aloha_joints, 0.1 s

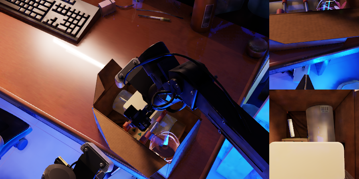R joints 38 117 115 -63 -5 -14, 380 1 158, 26 33 -91, 79 -61 0, 78. L joints -43 54 27 -8 -1 1, 229 94 112, 59 -54 -60, -67 -74 0, 0. Camera -5 6 874, 52 3 -86, 2 -100 -2
[-0.749, 0.942, 0.475, -0.144, -0.024, 0.016, 0.00, 0.656, 2.036, 2.004, -1.104, -0.082, -0.246, 0.89]

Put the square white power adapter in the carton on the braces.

[-0.746, 0.942, 0.473, -0.143, -0.027, 0.014, 0.00, 0.658, 2.027, 1.922, -1.036, -0.081, -0.244, 0.43]
